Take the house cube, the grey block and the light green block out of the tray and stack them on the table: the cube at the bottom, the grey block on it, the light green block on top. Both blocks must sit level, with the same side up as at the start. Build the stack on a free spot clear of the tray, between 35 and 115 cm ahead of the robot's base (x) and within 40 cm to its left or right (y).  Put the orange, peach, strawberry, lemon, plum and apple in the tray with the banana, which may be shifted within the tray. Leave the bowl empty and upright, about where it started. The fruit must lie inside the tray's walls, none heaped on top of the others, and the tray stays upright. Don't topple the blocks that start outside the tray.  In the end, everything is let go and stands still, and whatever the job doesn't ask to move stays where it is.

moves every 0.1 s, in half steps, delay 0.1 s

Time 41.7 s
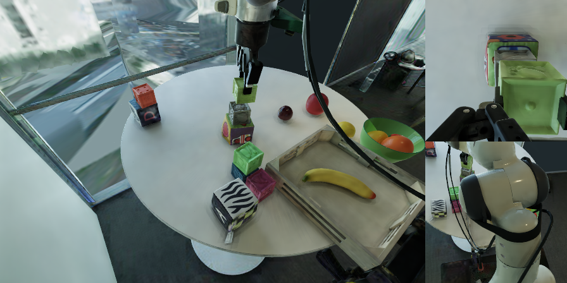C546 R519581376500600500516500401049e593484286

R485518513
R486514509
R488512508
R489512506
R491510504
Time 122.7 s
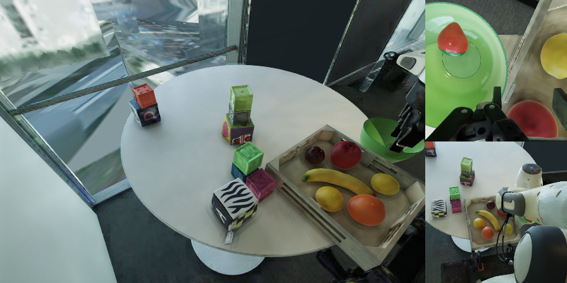C546 R616598340511599500448506415052e635459251

R566506557498484489500
R561508552500484490500
R561506552500484490500
R554506546502486492500
R548506543502486492500
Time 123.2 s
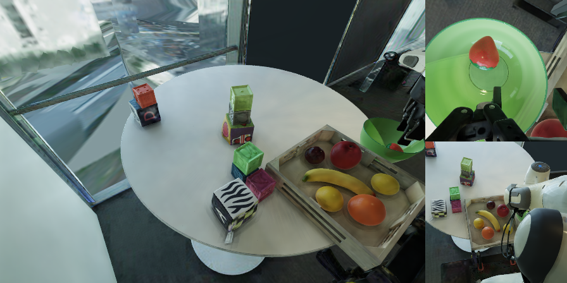C546 R623599346513599499453506412052e634460256

R543508540502486492500
R539508537502488492500
R537508536502488492500
R536508534503488495500
R536506534503488495500
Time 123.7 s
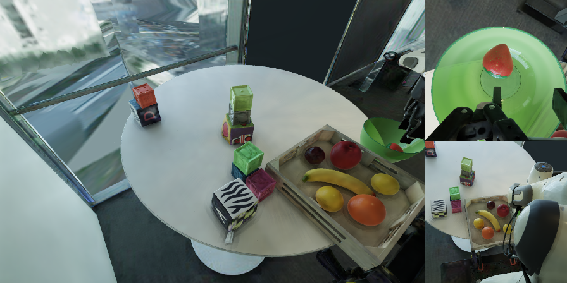C546 R627601349515599499456506411052e632461259

R536506534503490495500
R532504531501490494500
R529502529501490494500
R523500525503492495500
R522498523503492495500
